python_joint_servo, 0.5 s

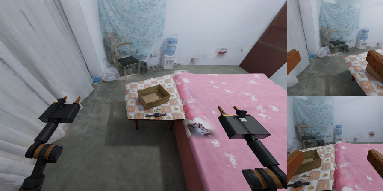R joints 109 -90 76 123 -29 -31 -156, 547 -439 475, 100 -2 0, -2 -100 1, 72. L joints -100 -93 107 -132 30 31 -19, 629 420 462, 100 -1 1, -1 -100 0, 72. Base. Camera 228 -1 875, 72 0 -69, 0 -100 0
right.servo_j([1.895, -1.567, 1.333, 2.143, -0.507, -0.550, -2.729])
right.gripper.move(0.072)
left.servo_j([-1.742, -1.624, 1.860, -2.301, 0.524, 0.543, -0.339])
left.gripper.move(0.072)
base.move(0.000, 0.000, 0.000)

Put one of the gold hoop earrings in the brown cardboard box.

base.move(0.023, 0.010, 0.000)
